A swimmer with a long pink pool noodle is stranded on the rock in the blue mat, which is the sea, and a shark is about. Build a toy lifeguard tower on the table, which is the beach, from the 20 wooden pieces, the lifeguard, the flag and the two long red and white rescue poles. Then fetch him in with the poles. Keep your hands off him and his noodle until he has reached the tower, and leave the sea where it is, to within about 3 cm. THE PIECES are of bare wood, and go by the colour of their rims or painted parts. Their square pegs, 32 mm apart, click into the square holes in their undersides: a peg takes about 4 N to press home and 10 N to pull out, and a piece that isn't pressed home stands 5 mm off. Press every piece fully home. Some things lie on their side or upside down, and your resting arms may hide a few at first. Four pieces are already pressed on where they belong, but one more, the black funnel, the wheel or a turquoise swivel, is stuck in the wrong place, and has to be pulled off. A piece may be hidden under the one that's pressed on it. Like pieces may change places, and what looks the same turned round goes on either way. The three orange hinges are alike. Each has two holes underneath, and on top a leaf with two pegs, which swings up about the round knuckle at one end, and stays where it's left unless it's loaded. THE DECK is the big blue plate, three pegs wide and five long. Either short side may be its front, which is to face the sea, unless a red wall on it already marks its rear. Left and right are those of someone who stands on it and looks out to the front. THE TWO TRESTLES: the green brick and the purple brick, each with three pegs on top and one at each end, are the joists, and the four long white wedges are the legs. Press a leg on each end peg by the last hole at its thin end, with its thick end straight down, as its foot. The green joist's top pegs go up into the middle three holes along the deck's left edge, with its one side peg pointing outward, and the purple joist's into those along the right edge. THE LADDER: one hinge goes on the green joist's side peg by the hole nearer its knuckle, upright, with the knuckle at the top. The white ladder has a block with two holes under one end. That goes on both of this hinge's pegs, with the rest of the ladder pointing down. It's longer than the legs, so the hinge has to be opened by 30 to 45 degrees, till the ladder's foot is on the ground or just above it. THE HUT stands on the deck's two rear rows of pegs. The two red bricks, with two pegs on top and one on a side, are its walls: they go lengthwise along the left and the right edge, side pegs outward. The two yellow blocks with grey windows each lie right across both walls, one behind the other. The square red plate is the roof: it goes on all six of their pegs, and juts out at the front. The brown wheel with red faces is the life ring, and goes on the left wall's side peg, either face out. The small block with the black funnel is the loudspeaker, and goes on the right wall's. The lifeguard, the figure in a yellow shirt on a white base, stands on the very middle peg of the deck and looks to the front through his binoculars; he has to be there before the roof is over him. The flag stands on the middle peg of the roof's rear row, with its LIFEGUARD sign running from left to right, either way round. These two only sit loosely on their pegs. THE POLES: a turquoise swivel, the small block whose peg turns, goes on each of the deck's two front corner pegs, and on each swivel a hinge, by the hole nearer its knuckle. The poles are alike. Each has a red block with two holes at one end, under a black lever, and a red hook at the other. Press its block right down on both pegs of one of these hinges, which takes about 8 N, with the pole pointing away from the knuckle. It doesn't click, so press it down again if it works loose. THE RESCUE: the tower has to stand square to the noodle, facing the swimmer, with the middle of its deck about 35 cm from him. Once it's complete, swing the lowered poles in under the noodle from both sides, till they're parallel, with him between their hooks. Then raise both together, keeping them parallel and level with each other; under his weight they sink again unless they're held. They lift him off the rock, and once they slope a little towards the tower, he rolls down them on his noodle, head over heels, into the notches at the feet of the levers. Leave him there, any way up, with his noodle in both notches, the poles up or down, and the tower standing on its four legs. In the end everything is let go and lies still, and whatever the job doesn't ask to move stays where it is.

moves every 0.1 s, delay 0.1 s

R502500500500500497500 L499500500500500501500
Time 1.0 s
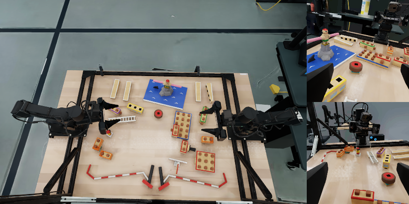C565 R559711323400500500500505600080 L456717336598512517519482404080

R505501500500500494500 L497500500500500502500
R508502500500500490500 L495501499500500504500
R510502500501500487500 L495501499499500505500
R513501500501500485500 L494500499499499505500
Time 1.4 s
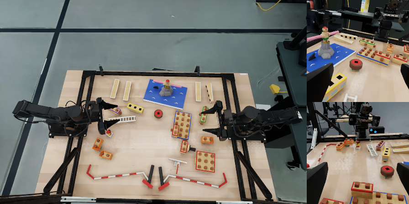C565 R562711323401512499500505600080 L455717336597517517520483404080

R515501501502500484500 L492499499499499506500
R509502501502500489500 L495500499500500504500
R504503506508501493500 L494500500500500504500
R502504511514502493500 L492500498499500506500
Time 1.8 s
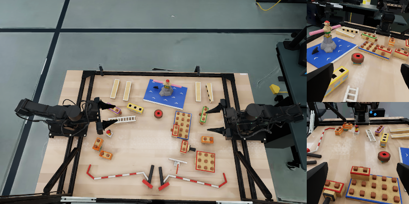C565 R566711324404527500501502600080 L453716335596522517521483404080

R502504514517502491500 L490502499498499509500
R501504513517501490500 L490503500497498508500
R501503513517500490500 L492505502496496508500
R501504513516500489500 L494506503496496508500
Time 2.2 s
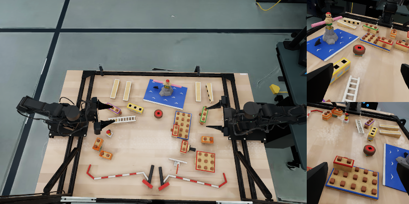C565 R567713330408537510502479598080 L449717335593533517524482405080

R501504514516500489500 L495506504496495508500
R500504514516499488500 L496507504496495508500
R501504515515498488500 L496507505496495508500
R501504514515498487500 L496506505496495507500
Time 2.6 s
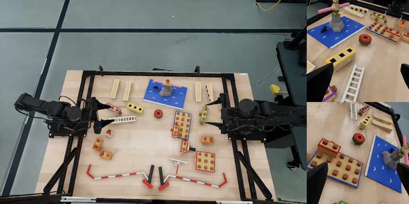C565 R568714336415549520495455589080 L447719337586545522534479408080

R501505514514497487464 L496506504496495507500
R501504515514497487464 L496506504496494507500
R501502509508498492476 L498504503497496505500
R501502508507497491494 L498504503498496505500
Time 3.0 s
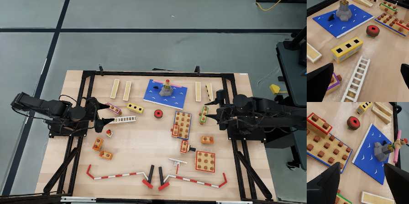C565 R568715341422558525484443581047 L446721338581553524541478411080

R502504512509497489500 L497504503497496505500
R502503510508497491500 L497503502498497504500
R501504508507497491500 L497504503498496504479
R502504512507497488500 L497504503498495505479
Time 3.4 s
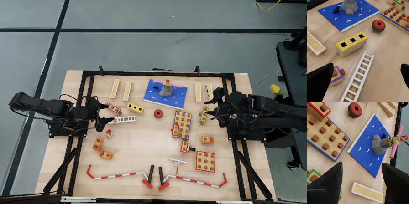C565 R569717345430566529473438574044 L445722339576559526546479414072

R502504511506497490500 L498503503498496504487
R502503510506496490500 L498503503498496505500
R502504511507495488500 L497504503497495505500
R502503511506495490500 L497503503498496504500
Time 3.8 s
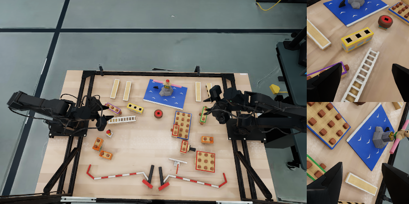C565 R570718350440573532458437565044 L444723340570565529554479418059

R503504511505495490500 L497503502498496504500
R503505512505495489500 L497504503498495505500
R503504511504495490500 L497503502498496505500
R503504511503495490500 L497503503498495505500
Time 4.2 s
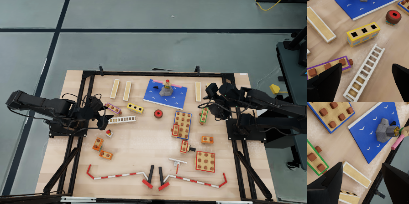C565 R571719355448579534445439558044 L443724341564570531560479423059

R504505512503494488500 L497503503498495505500
R503505512503494489500 L498503502498495504500
R504505512503494489500 L497504503498496504500
R504506512502494489500 L497503503498496504500
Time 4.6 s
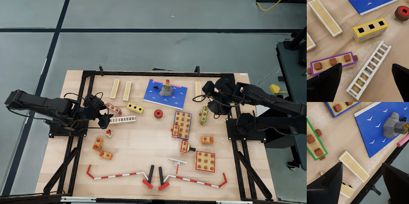C565 R572721359457584533434446552044 L443725342559574533565481427059

R505506512502493489500 L497503503498495504500
R505506512501493490500 L498503502498495504500
R505506512500493490500 L498503502498495504500
R505506512500493490500 L498503503499495504500
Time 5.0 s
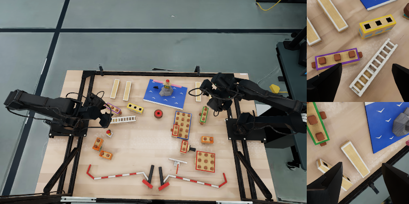C565 R574723364467589531422455544044 L442726342552578534571483431059

R503504508500495493500 L498502502499496502500
R504504508499495494500 L498502502499497502500
R505506509499494493500 L498503502499497503500
R506507511499493491500 L498503503499495504500
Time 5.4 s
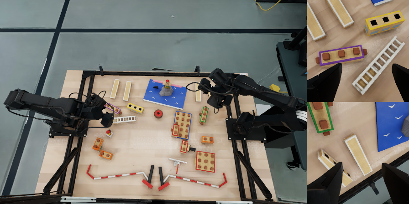C565 R576725368474592528415464538044 L441728343546581536575486435059

R504505508499494493500 L498502502499496503500
R505505509498494494500 L498502502499497503500
R506507510497494493500 L498503503499496503500
R507508511497493493500 L498503503499496503500
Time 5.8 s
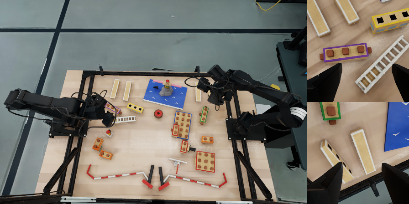C565 R578727372481595524409474531044 L441729344541584537579489439059

R506507508498494494500 L498503502499496503500
R506506508497494495500 L498504502499496503500
R506507509497493494500 L499504503499496503500
R508509510496493494500 L499504503499496503500
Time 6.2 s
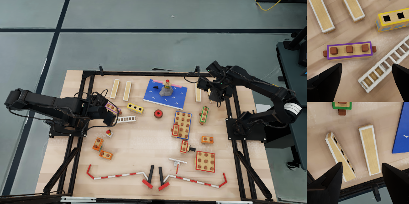C565 R580730376487597519404483523044 L440730345535586538582491444059

R508509509496493494500 L498504503499496503500
R507509509496493495500 L499504503499497502500
R506509508496494496500 L499505503499497502500
R506508506497495497500 L499505503499497502500
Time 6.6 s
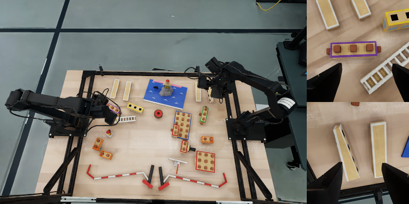C565 R583734380493599512401492513044 L440732346530587538586493449059

R505507506497495497500 L499504502500497502500
R505507506497495497500 L499504502500498502500
R505506505497496498500 L499503502500498502500
R503503502498498499500 L499502502
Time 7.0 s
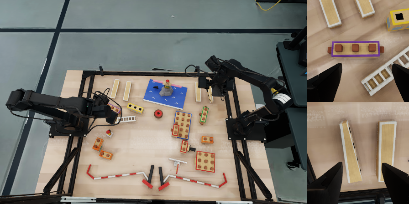C565 R585736382496600508400495508044 L440733347527588539587495451059

R502504501499498499500 L500503501
R501506501 L501503502
R502507501499499499500 L500504502
R502506502 L500503502
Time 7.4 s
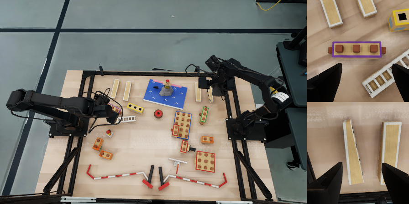C565 R586738383497600506400496506044 L440734348526588539588495452059

R501505501498499499500 L500503501
R501505501 L499503501
R501505501499498500500 L500502502
R502505501 L500503502
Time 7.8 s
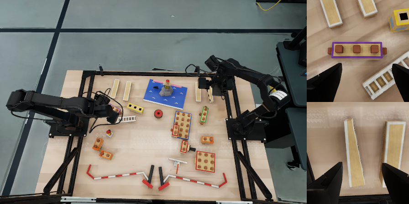C565 R586740383498600505400497505044 L440735348526588539588495452059

R502505501499499499500 L500503501
R502505501 L500503501499499501500
R501505501499499499500 L500502501
R501505501 L500502502
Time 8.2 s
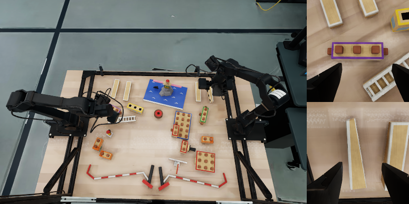C565 R587742384498600504400498504044 L440736349525589539588495453059

R501505501499498500500 L500503502
R502505501 L500503501
R501503500 L500502500
R500501500
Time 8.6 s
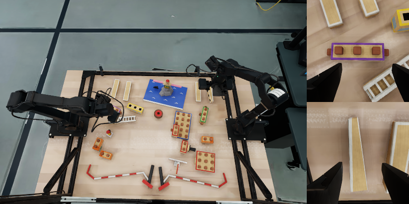C565 R588744384498600503400498502044 L440737349525589539588495453059

hold
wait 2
R502506499499500499500 L502505503
R504511499 L504508506
R505513498499501499500 L505509507501501500500
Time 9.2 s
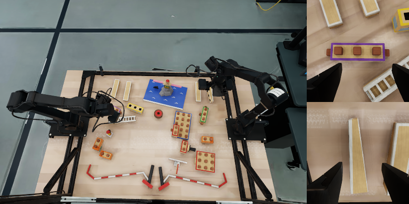C565 R588746384499600502400499502044 L441739350525589539588495453059

R502508499 L504505503
R501507499 L502505503
R501508500 L502505504
R502510500 L503506504
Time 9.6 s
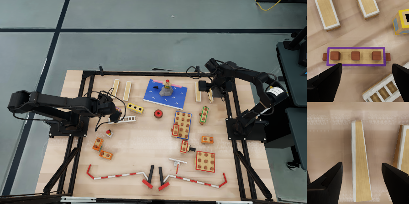C565 R589749384499600501400499502044 L442741352526588539588496452059

R502509500499501500500 L503507503
R501508500 L502506503
R501506500 L501504503
R500505500 L502503502
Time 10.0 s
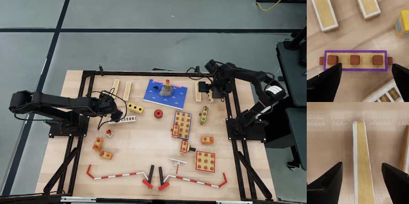C565 R589752384499600501400499504044 L443743353526588539588496452059

R500505499 L502504502
R500506499 L501504502
R500505500 L501504502
R500505500 L501504502
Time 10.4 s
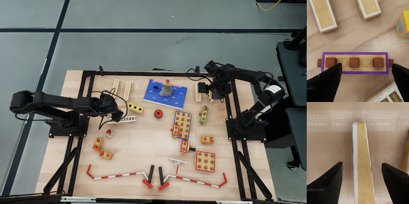C565 R590754384499600501400499503044 L443745354526588539588496452059

R500505500 L501504502
R500505500 L501504502
R500504500 L501502501
R500504500 L500503501
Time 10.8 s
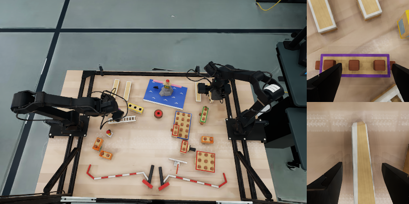C565 R589756384499600501400499503044 L444746354526588539588496452059

R501505500 L501503501
R501505500 L501504502
R500505500 L502503502
R500505500 L501504502
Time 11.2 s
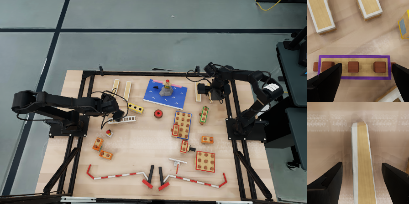C565 R590757384499600501400499504044 L444747355526588539588496452059

R500502500500500499460 L500502501500500499460
R500501499500500499460 L500501500501500499460
R500500500500500500470 L500500500500500500460
R500500500500500500479 L500500500500500500460
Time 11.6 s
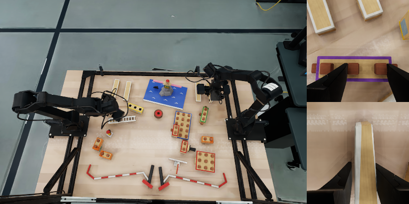C565 R589758384500600501400500503022 L444748355526588539588495452045

R501500500500500500479 L500499500500500500460
R500500500500500500479 L500500500500500500460
hold
hold
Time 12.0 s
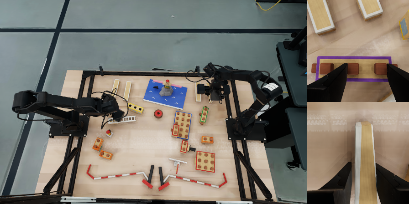C565 R589758384500600501400499503022 L444748355526588539588495452045

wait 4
R500494500
R500488500
R500486500
R499486501
R499486501
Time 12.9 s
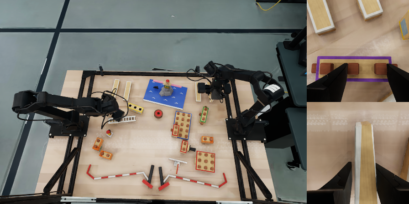C565 R589754384500600501400500503022 L444748355526588539588495452045

R499485501
R499485502501500500490
R498484502
R499488502501501500490
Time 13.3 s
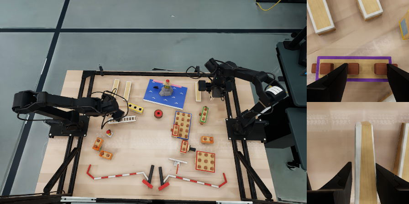C565 R589748385499600501400499503022 L444748355526588539588495452045

R498489503502501501490
R497488503503501501490
R496485505503501500490
R496486505503501500490
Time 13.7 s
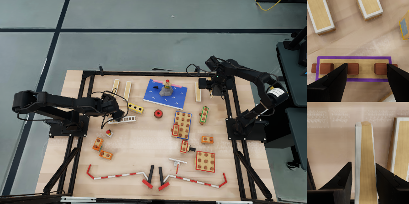C565 R588743386499600504400498504022 L444748355526588539588495452045

R496486504
R496486504502501500490
R496485504503502500490
R497488503503502500490
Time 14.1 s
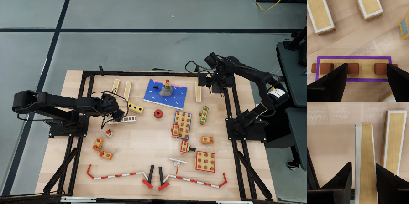C565 R586738387499600507400498506022 L444748355526588539588495452045

R497488504503501501490
R496487504503501501490
R496485504503501501490
R495485503503501501490
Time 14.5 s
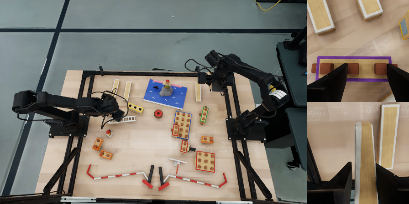C565 R585733389498599511400497507022 L444748355526588539588495452045

R496486504503502501490
R495486504503502500490
R496486504503502500490
R496487503503501501490
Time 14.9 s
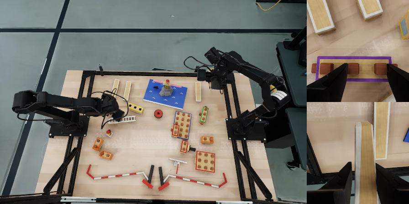C565 R583727390498599515401497510022 L444748355526588539588495452045

R496488503503502501490
R495486503504502501490
R494485502504502501490
R495485503504502501490
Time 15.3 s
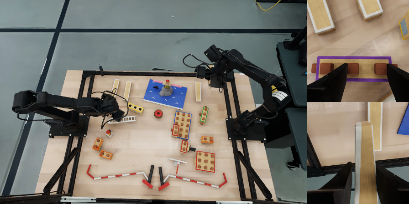C565 R581722391497598519401495512022 L444748355526588539588495452045

R495486503504503502490
R495486503504503502490
R495486503504503501490
R495489502503501501490
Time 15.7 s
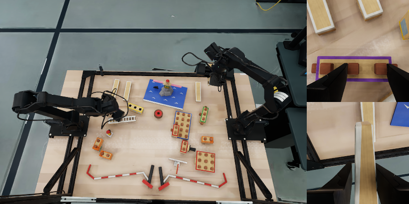C565 R579716392496597525401492515022 L444748355526588539588495452045

R494490502504502501490
R492489503505504502490
R490488503505505503490
R491488504505505503490
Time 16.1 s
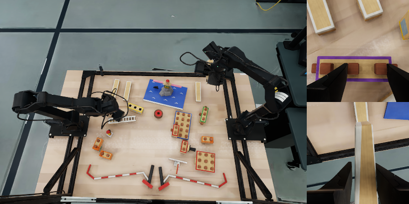C565 R577712393495595530402489518022 L444748355526588539588495452045

R491488504506504503490
R493490503505503502490
R491491503504504503490
R489491503505505503490
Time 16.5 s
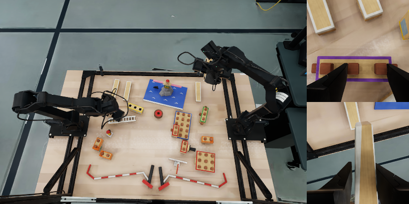C565 R573708394494593537404485522022 L444748355526588539588495452045

R488492503505505504490
R487492503505505504490
R489492503505505504490
R488493502505505504490
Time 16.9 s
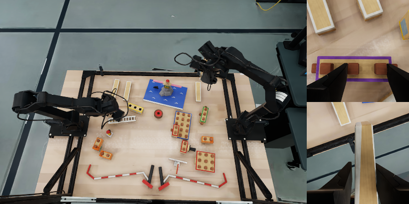C565 R569705395492590543406478528022 L444748355526588539588495452045

R487494502505504505490
R485493502505505505490
R486494501504505505490
R489495501504504504490
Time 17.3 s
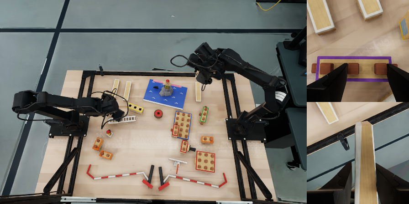C565 R564702396489586550410470532022 L444748355526588539588495452045

R489495501504504504490
R487496501504505505490
R485496500504505506490
R485495500504505506490
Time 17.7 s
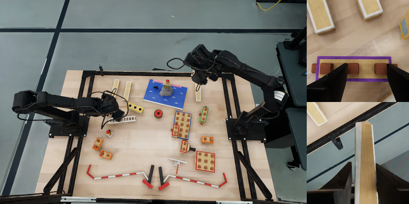C565 R558701396487582556415462536022 L444748355526588539588495452045

R489497500503504505490
R489497500503504505490
R487498499503504506490
R485496498504505507490
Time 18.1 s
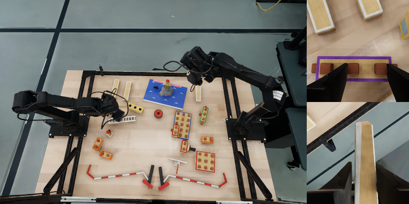C565 R554699396485579560419455538022 L444748355526588539588495452045

R485497498503505507490
R489498499502504505490
R489497498502503505490
R487497497503504506490
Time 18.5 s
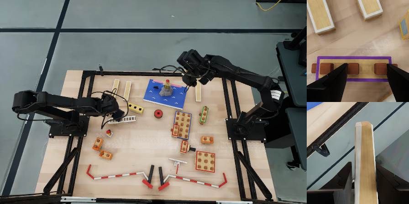C565 R549699395482575564426447541022 L444748355526588539588495452045

R485497497503505507490
R485498497503504508490
R489498497502503506490
R490498496502503506490
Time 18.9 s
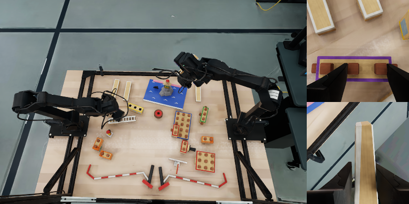C565 R543698393478570568434438543022 L444748355526588539588495452045

R488498495502504506490
R486499495502504507490
R486499495502504508490
R490499497502503506490
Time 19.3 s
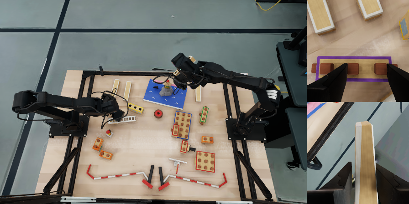C565 R538697391475566571443431544022 L444748355526588539588495452045

R490500496502503506490
R488499494501503507490
R487499493501504508490
R487499493502504508490
